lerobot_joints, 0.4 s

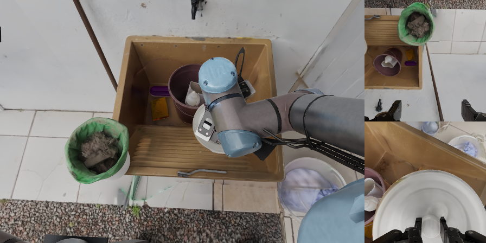R joints 108 -71 127 -148 -100 -100, 420 -78 466, 9 -15 -98, -88 -47 0, 29. L joints 73 -126 112 -102 -83 -15, 370 364 896, 46 -1 -89, 0 100 -1, 87. Camera 107 17 1201, 39 4 -92, 5 -100 -2
{"right_j1.pos": 107.8, "right_j2.pos": -70.5, "right_j3.pos": 126.7, "right_j4.pos": -148.1, "right_j5.pos": -100.4, "right_j6.pos": -99.8, "right_grip.pos": 33, "left_j1.pos": 72.7, "left_j2.pos": -126.4, "left_j3.pos": 112.0, "left_j4.pos": -101.7, "left_j5.pos": -82.6, "left_j6.pos": -15.2, "left_grip.pos": 99}

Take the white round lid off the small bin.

{"right_j1.pos": 91.1, "right_j2.pos": -62.5, "right_j3.pos": 140.6, "right_j4.pos": -169.8, "right_j5.pos": -100.4, "right_j6.pos": -101.1, "right_grip.pos": 0, "left_j1.pos": 72.7, "left_j2.pos": -126.4, "left_j3.pos": 112.0, "left_j4.pos": -101.7, "left_j5.pos": -82.6, "left_j6.pos": -15.2, "left_grip.pos": 99}
